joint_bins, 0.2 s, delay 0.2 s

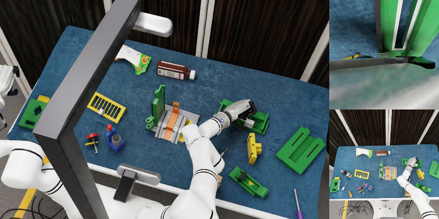R joints 74 -121 12 -26 16 57 -94, 549 -299 34, -4 -49 -87, 100 -10 1, 37, tips -14 74 141, -26 127 140, -27 81 80, -45 84 77, -63 89 72. L joints 10 -45 -23 -118 72 72 30, 316 493 271, 45 -11 -89, 88 20 43, 41, tips 11 73 141, 25 131 141, 30 85 81, 49 88 78, 67 93 74. Camera -295 -242 1502, 47 16 -87, 31 -95 0

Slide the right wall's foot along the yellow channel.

128 129 128 125 128 130 127 0 128 128 128 128 128 128 128 128 128 128 128 128 128 128 128 128 128 128 128 128 128 128 117 128 128 128 128 128 128 128 128 128 128 128 128 128 128 128
